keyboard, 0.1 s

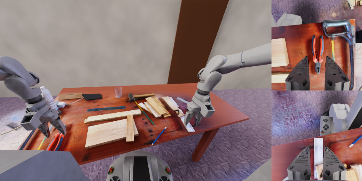R 365 528 461, 0 100 0, -100 0 -4, 60. L -465 510 371, 0 100 0, -99 0 -17, 77. Base. Camera 562, 0 51 86, 100 1 0

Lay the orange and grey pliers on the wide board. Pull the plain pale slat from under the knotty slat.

R> f1 z2 L> d1 f4 s4 z2
